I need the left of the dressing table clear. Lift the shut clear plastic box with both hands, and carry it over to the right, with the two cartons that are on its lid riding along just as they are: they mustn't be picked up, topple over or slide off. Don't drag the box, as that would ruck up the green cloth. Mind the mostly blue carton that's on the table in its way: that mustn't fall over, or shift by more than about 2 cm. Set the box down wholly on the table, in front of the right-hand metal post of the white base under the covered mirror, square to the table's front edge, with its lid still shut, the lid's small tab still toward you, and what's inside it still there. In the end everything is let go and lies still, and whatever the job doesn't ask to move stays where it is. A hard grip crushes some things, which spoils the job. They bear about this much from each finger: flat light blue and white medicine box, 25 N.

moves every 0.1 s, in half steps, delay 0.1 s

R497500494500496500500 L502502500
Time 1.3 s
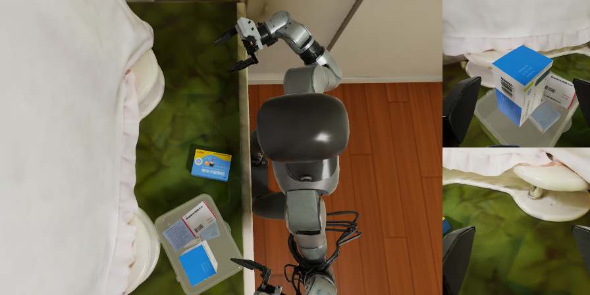C578 R499697355412528462462505592082e572697345 L500678217410523537537496593082e558698217

R493502487500492498500 L502506500498500498500
R490502477500488498500 L504508498494500497500
R487502471500484498500 L506512499492500495500
R487502467500482498500 L506514499492500495500e533492509
R485500464500482498500 L506514497492500495500e537490512
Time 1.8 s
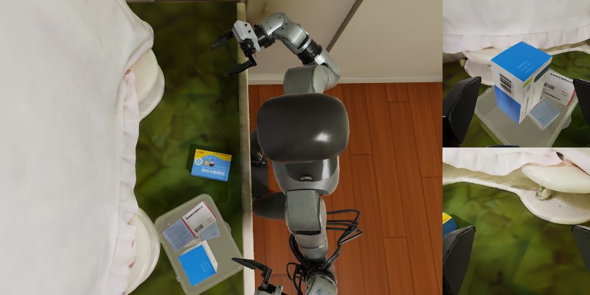C578 R497698352415529457456506590082e571697346 L501680217411525537537497593082e559698218

R487502467500484498500 L506508503494504497500
R487502465500484498500 L504506498494502501500
R487502465500482498500 L504510498492502499500
R487502465502482498500 L506514497492500497500e529490511
R487502465502482498500 L506514497490500495500e531488511
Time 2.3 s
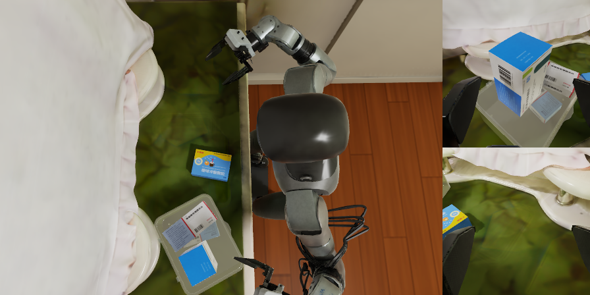C578 R495699345421530446446507584082e568697349 L502682217412529537539500592082e565697220

R489502465502482498500 L506510499494502497500
R492502475502488500500 L502504500
R492502475502490500500 L504508498494500499500
R491500471502488500500 L506510497492500497500
R489500465502484500500 L507514495492500497500e525488511
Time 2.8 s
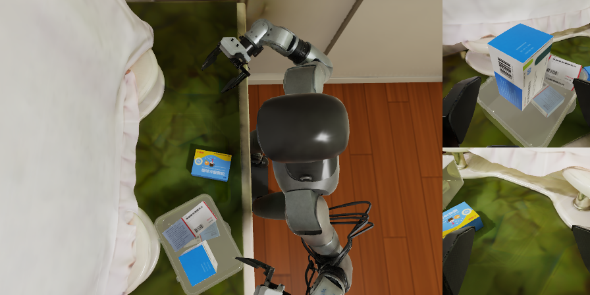C578 R493699339428531439438508578082e565697351 L503684217412531537539502592082e569696222

R489502465502484500500 L506514497492500497500e525486511
R489504465502484500500 L506512499492500497500
R492502475502488500500e488492515 L504504500494500499500
R493502473504488500500e488492515 L504508498494500497500
R493498469502486500500 L506512497492500497500
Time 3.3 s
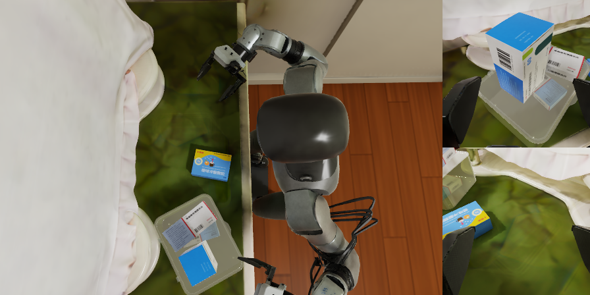C578 R491700333434533432430507571082e562697353 L504687217413534536540505592082e572695224

R492500463502484500500 L506514497490502497500
R492500461502482500500 L508514497490502497500e521488512
R492502461502482500500 L508514497490502497500e523486512
R495502471502488500500 L506510497494500499500
R495502473504490500500 L502506498494500501500
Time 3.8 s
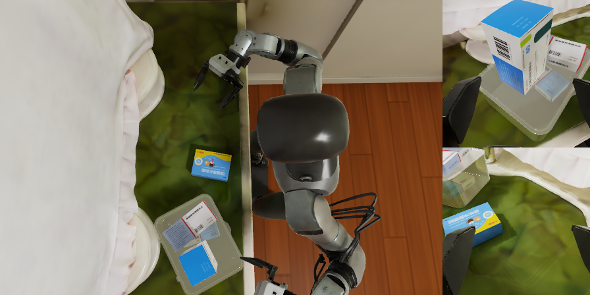C578 R490701326442534426422506563082e558697355 L506690217414537536542508591082e575694226

R495502469506488503500 L504510496492500499500
R493502465506486503500 L506514497492500497500
R493502465506484503500 L508514497490502497500e517488510
R493502465506484503500 L508514497490502497500e519486510
R495502471504488502500 L506510497492500499500
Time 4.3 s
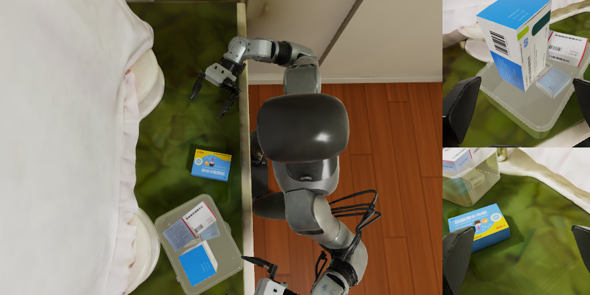C578 R489702319449536422417504555082e554697356 L506693217415539536543511590082e577694228

R495504471504490500500 L504508496494500499500
R493502467506488503500 L506512497492500499500
R494502463508486503500 L508514497492502497500
R496504463508486503500e475492510 L510514497492502497500e515490510
R495504465508486503500e475492510 L508514497490502497500e515486510
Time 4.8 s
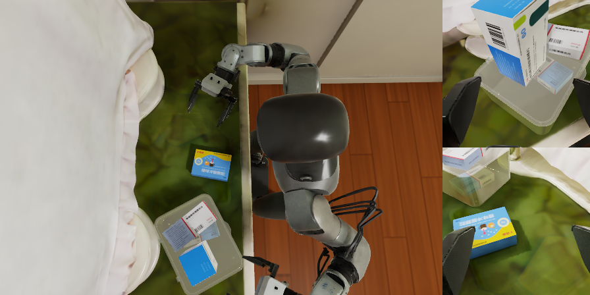C578 R487703313456539419412502548082e549697357 L507695217415539536544515588082e578693230

R497502470504488504500 L506512497492500499500
R497498468502488504500 L504510496492500501500
R497500468506488505500 L507512495492500499500
R495502465508488505500 L508512497492502499500
R497504466508488505500 L508512497492502499500
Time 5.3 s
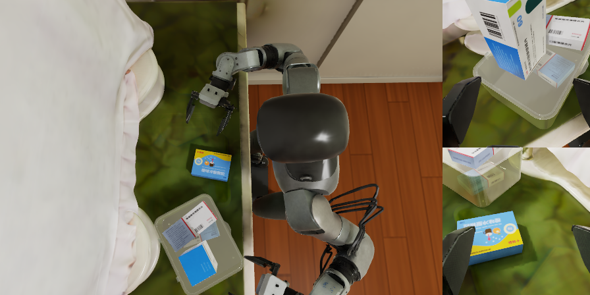C578 R487704306463541417408499540082e544697358 L508698217416541535545518587082e580693232

R497504466508488505500 L508512497490502499500e511488507
R497502472508488505500 L506510497492502499500e514484505
R497502472508488505500 L506510499492502501500
R497504470508490505500 L504510498492502501500
R495506467508490505500 L506512497490502501500
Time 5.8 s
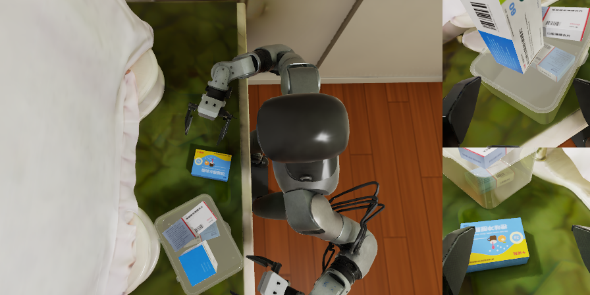C578 R487705299470544415405495532082e538697357 L509700217417542536547522585082e581692233

R497504466507490507500 L508512499492504499500
R497504466507488507500 L508512499492504501500
R497502472508490505500e470490499 L506510499492502499500e510488503
R497502472507490507500e468490497 L506510497492502501500e510486503
R499504470508490505500 L506510499492504501500
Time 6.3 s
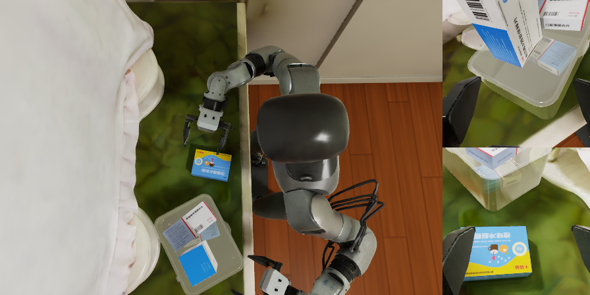C578 R486707293474548416403491524082e532696356 L511703216417544535549526583082e581693235

R500502464508490505500 L504508498494504503500
R497504466509490507500 L506512499492502501500
R497504468509490507500 L508512499492502501500
R497502474507492507500 L508510499492502499500e508490503
R495502473507494509500 L506510499492504499500e508488501
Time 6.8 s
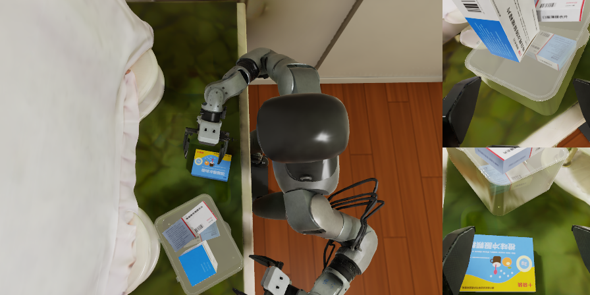C578 R487708285480552417402487515082e525696353 L511706217417543536551529581082e582693236

R495502471507492509500 L506510499492504501500
R495502469509492509500 L506510499492504503500
R495502471509492509500 L506510499492504501500
R497502474507494509500 L506508499492502501500
R494500475507494509500 L506508499494502501500e506488499
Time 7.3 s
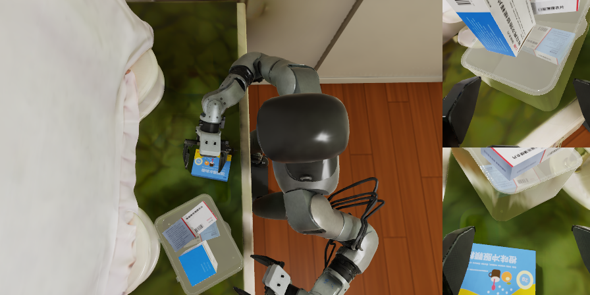C578 R488710279484555418402483508082e520695350 L512708217418544537553533578082e582692236

R494498479505496509500 L506506499e508486497
R494498481505496509500 L504504498496502500500
R494498483505496509500 L502500500496502502500
R494496483505496509500 L504502498494502501500
R494494483505496509500 L504502498494502501500
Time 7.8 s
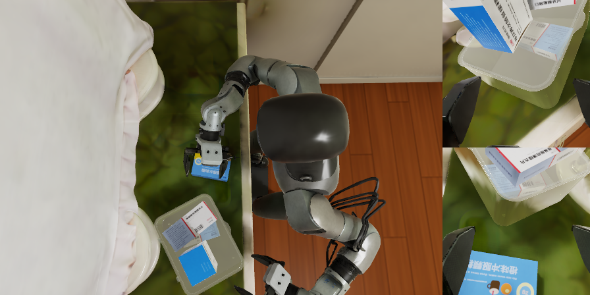C578 R488711275485558420402480504082e517695347 L513710217418544537554535577082e583691236

R493494485503496508500 L504504498
R491494487503498508500 L504502498
R491494487503498506500 L504502498496502502500e506488497
R491492487503498508500 L504502498e506486497
R491492489503498508500 L504500498
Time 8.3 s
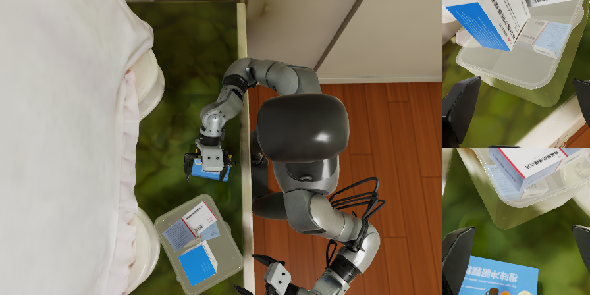C578 R489712273487560421402479500082e514695345 L513712217419544537555537575082e583692236

R491492489501498508500 L502498498
R491490487501498508500 L504498498496500502500
R491492487501498508500 L504498498
R493490487503498508500 L504500498
R491492489503498508500 L504502498
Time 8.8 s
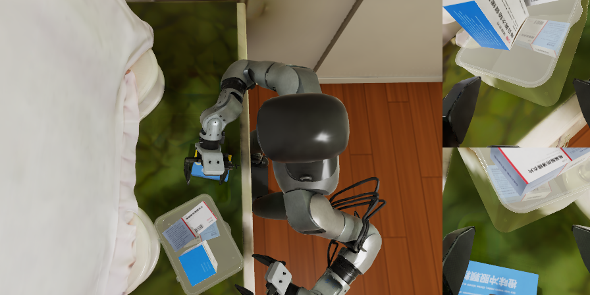C578 R489713271487561422403477498082e513694343 L513712217418544538555538574082e583691236

R491490489501498508500 L504500498496500500500
R491492489501498508500 L504500498
R491490487501498508500 L504500498496502502500
R491488491501498508500 Le504490496
R490488495499500506500 Le504488496
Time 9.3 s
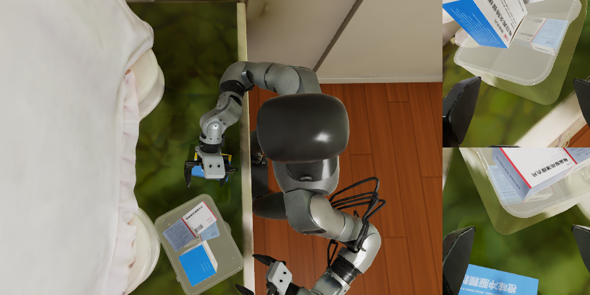C578 R489713269488563423403476496082e511694342 L514713217418544538555539574082e583691236

R490488497499500506500 L502496498
R490488497499500506500 L500496498
R490488497499500506500
R492490497
R496494500
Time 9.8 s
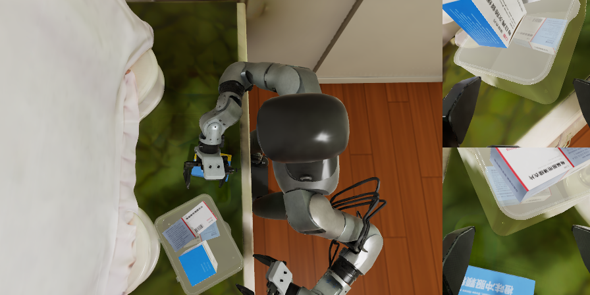C578 R488712269487563423403475496082e511694341 L514713217418544538555540573082e583690236

R498496500
hold
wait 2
R500506498 L498508500
R498514496 L496514500
R499526492 L494526501
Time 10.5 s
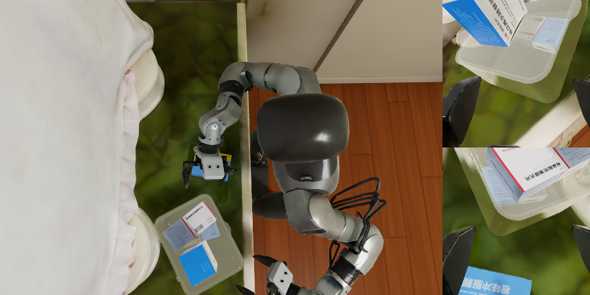C578 R488712269486562423404473496082e511694341 L514713216418544537555540573082e583690235

R499534492 L492534503
R501536490 L492538503
R501536490 L492538503
R501536488 L492536503
R501534486502500500500 L490536503498500496500
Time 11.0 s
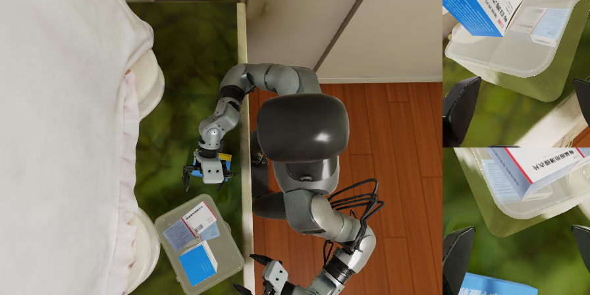C578 R487718267486562423404473496082e512696340 L512719216418544537555540573082e581694235

R501534486 L490538503
R501534486502502500500 L490536503
R500534484 L487534505
R498532482 L485532507
R498530480 L483532508
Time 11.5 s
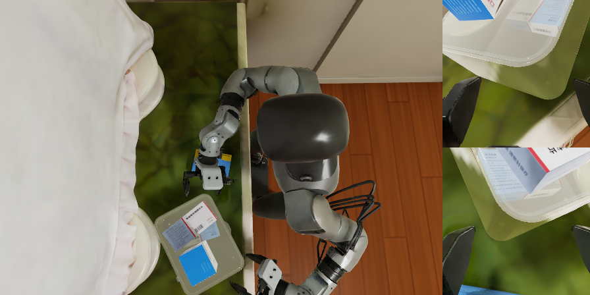C578 R486725264484563424404472497082e513698338 L510726216418545536555540573082e578698235

R500530480 L483530508
R502522482 L485522511
R504516484 L485516515
R505508486 L486510515
R507504487 L488506517
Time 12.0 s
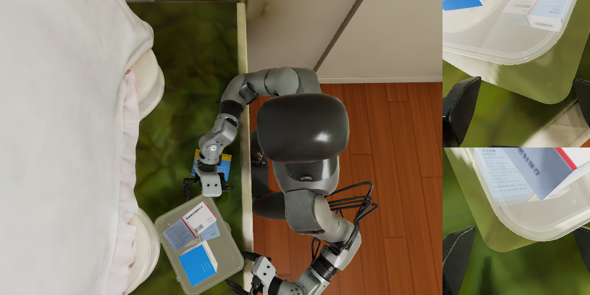C578 R486729260484563424404473497082e513699334 L507730217419546536555540574082e575700235

R516498483498494502500 L490502519500506500500
R524494480494490499500 L492500523500510502500
R531490475492486497500 L491498525500512502500
R539484470490484497500 L491498529500516502500
R546480464488480495500 L491496533500518504500
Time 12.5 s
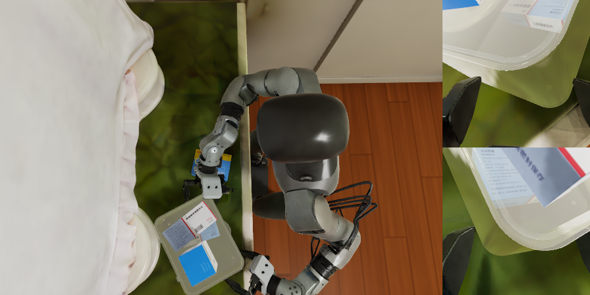C578 R486730259483564425404471498082e513699333 L507731217419546535554540574082e575701236

R554476459486476495500 L492496539500520504500
R563472452483472492500 L492496543502522504500
R565470452483472492500 L492494543502522504500
R572464447481470492500 L491494549502526504500
R580460442479466492500 L491494553502528504500
R589454436477462492500 L490494559501532506500
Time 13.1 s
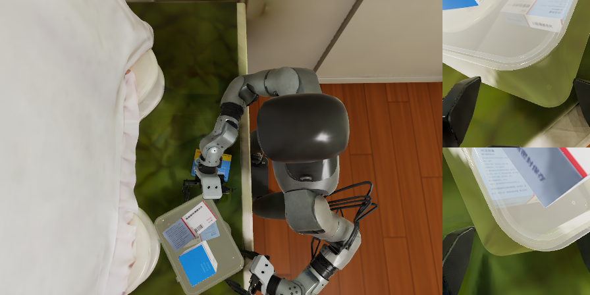C578 R485730259482564425404471498082e513699333 L507731217419546535555540574082e575700236

R595452433475458491500 L490492561501532506500
R595446433473458493500 L490488559499532508500
R595440433471460493500 L490482557499530510500
R595428433466458499500 L489468555496530516500
R593416433462458502500 L487454553494530522500
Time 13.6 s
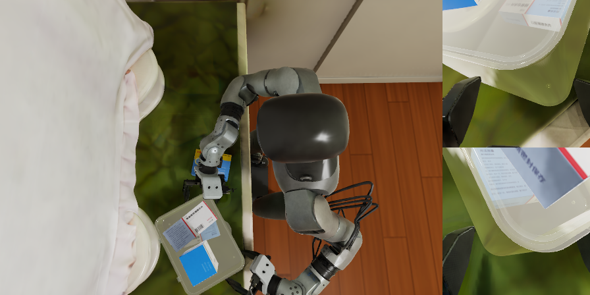C578 R486729259482564425404471498082e513699334 L508731218419547536556540573082e576699236

R592402439462460502500 L484436557496532522500
R592392445464460500500 L484422559496532520500
R592390461466460497500 L483418571498536518500
R591394473469460493500 L482414577500538518500
R587404478469462493500 L480424582500538518500
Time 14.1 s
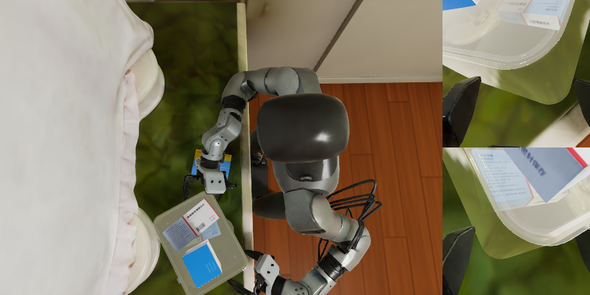C578 R486719261480558421406466499082e513698336 L508721219418544537556542572082e579696236

R587418478471462493500 L480436582500538516500
R586436468473462493500 L483454573500534516500
R587448456477460494500 L486466563500532516500
R589456448477458494500 L490474557499530514500
R587460448478458494500 L491476555499530514500
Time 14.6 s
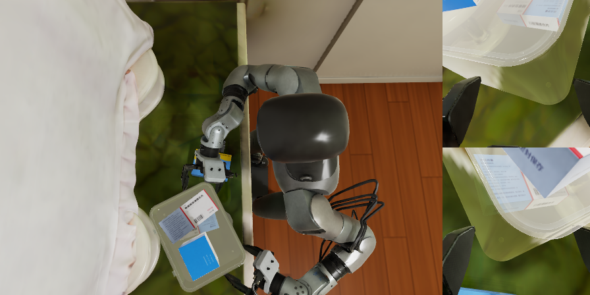C578 R486712265478554419406466503082e514697341 L506715223419542541557542570082e581694235

R587460448478458496500 L491476555499530514500
R587460448478458494500 L491476555499530514500
R587460448478458494500 L491476555499530514500
R587460448478458494500 L491476555499530514500
R587456456478460494500 L490470563499532514500
R586452464477460494500 L487466571499534514500
R583450474477464494500 L484464581501538514500
R580452480476464496500 L482464585502540516500
R578454482476464496500 L481464587502540516500
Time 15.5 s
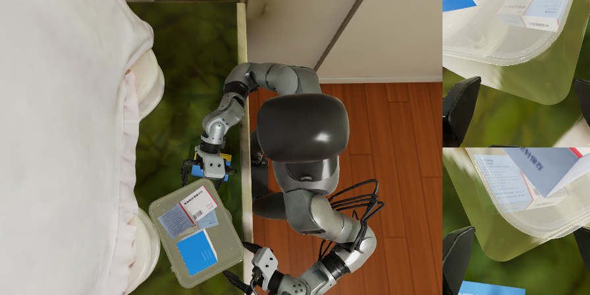C578 R486711268477553419406467505082e515697343 L505714226420542543559542569082e581693235

R576454479474464495500 L481464587502540516500
R574452479474466495500 L481464587502538516500
R574452479474466497500 L483466587502538516500
R576454467476462498500 L488468577502536516500
R574456467476464500500 L490472577501538514500
